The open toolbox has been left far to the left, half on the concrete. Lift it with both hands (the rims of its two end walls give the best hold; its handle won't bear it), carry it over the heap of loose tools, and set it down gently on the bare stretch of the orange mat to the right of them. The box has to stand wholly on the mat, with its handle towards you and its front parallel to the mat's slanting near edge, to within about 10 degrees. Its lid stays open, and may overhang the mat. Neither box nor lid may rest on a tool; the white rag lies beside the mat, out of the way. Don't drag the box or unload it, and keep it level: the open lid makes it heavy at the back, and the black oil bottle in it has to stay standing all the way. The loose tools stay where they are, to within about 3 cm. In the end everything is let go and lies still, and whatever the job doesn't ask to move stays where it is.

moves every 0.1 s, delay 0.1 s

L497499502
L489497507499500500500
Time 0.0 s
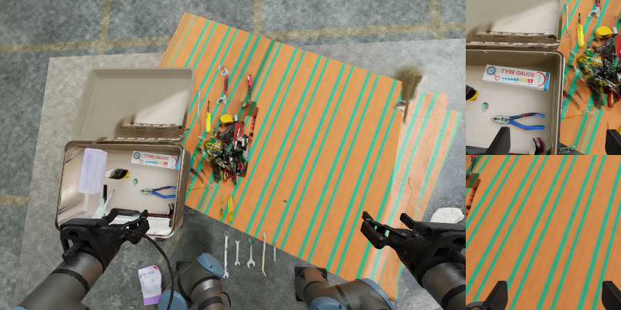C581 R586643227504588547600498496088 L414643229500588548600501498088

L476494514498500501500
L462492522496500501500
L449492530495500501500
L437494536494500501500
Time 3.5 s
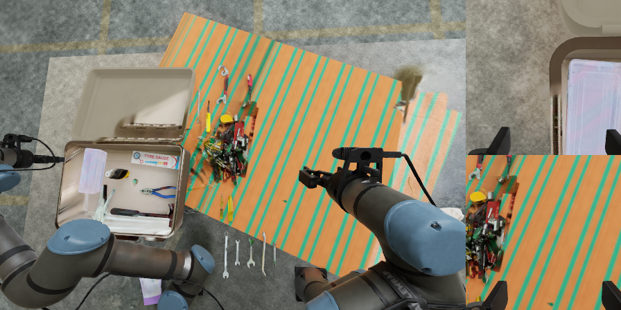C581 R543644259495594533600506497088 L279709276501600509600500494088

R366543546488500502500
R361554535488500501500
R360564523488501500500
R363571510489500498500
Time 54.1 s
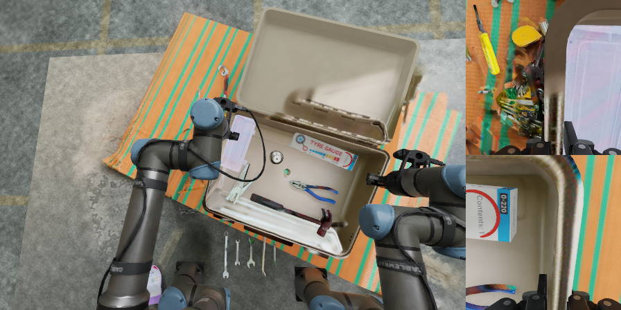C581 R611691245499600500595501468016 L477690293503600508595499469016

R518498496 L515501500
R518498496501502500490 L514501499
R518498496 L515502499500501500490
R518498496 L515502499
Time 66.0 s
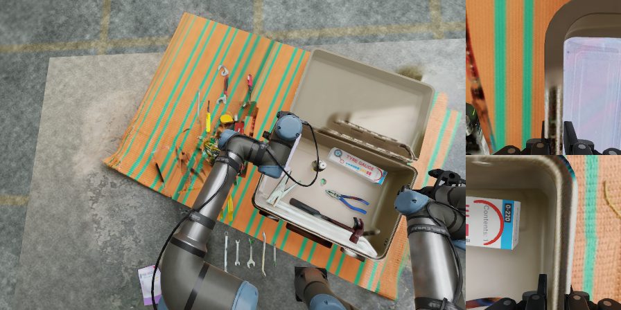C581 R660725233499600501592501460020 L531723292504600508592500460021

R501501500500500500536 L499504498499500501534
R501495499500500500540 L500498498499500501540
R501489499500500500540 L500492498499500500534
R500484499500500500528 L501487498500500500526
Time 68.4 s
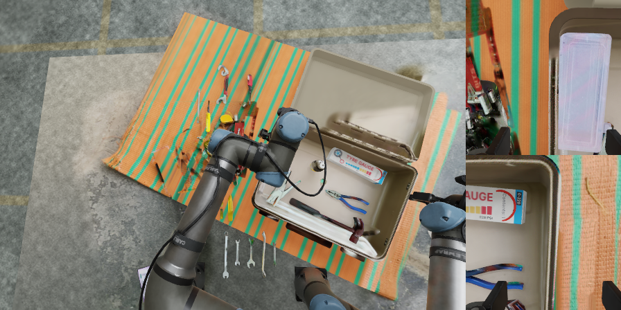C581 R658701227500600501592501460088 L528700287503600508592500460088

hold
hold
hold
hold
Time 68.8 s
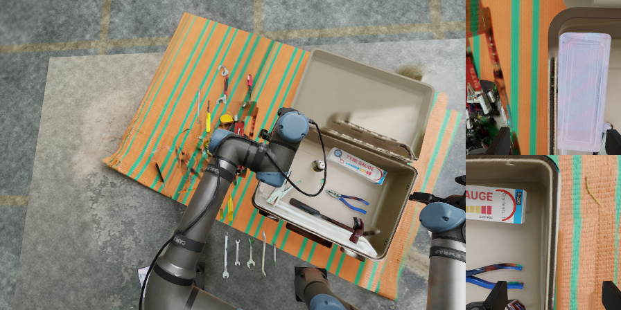C581 R658701227500600501592501460088 L528700287503600508592500460088

hold
hold
hold
hold
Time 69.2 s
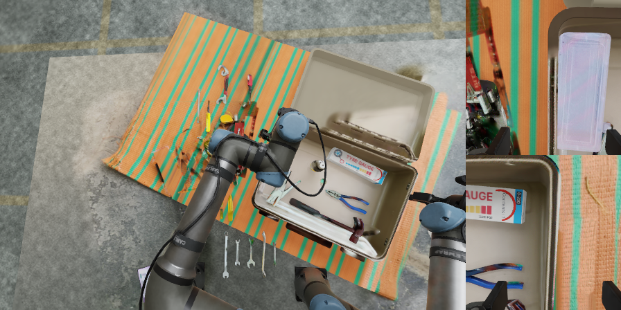C581 R658701227500600501592501460088 L528700287503600508592500460088

hold
hold
hold
hold
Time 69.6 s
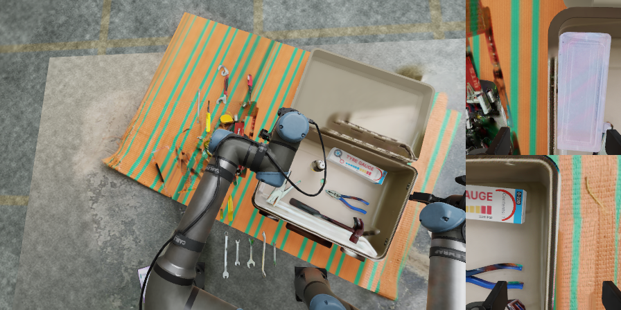C581 R658701227500600501592501460088 L528700287503600508592500460088

done
